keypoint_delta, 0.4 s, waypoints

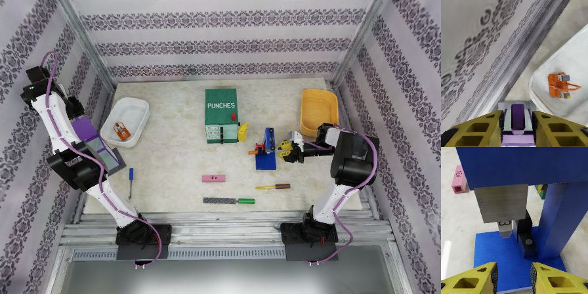R 226 874 468, -90 41 16, 17 -1 99, 26. L -555 718 542, -23 91 35, 83 -1 56, 23. Camera 957, -2 87 49, 100 2 0

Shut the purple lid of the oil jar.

R500500500499500496501500504 L496507505496500498503500502
